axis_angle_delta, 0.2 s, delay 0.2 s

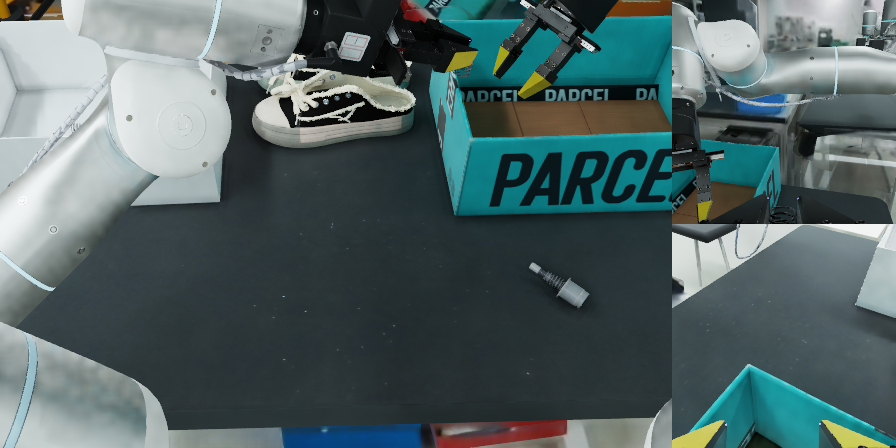R 847 -207 200, -37 58 -73, 85 53 -1, 44. L 676 -93 369, 21 -92 -34, -97 -23 0, 15. Camera 57 43 813, 66 -1 -75, -1 -100 1

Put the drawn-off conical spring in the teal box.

right position: -7.0 1.9 8.7; rotation: 0.82 0.39 -0.42 21.2; gripper: 4.4
left position: 0.0 0.0 0.0; gripper: 1.2
